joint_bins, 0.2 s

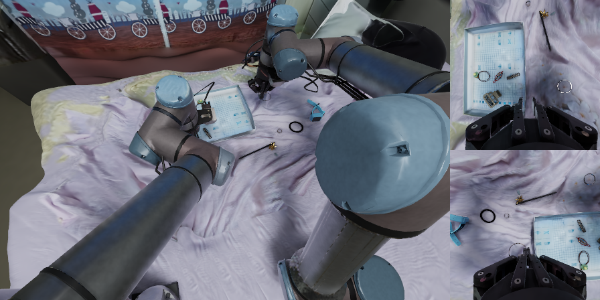R joints 83 -63 90 -116 -88 -6, 650 -218 152, 0 3 -100, 0 100 3, 2. L joints 52 -79 116 -133 -85 -128, 510 82 150, 14 0 -99, -99 -3 -14, 24. Camera 162 36 785, 40 -9 -91, -21 -98 0

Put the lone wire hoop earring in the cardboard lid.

140 130 127 126 128 140 1 143 111 135 137 126 143 69
